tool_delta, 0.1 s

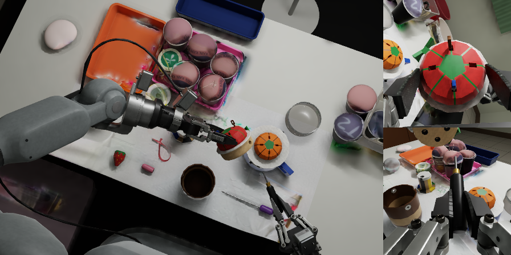R 194 1114 56, -41 31 86, 91 2 42, 16. L 87 1064 191, 93 28 -25, 16 -90 -40, 72. Camera 1317, 0 98 20, 100 0 0

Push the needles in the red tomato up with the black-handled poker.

R483513489495497502484 L489487487509501502459
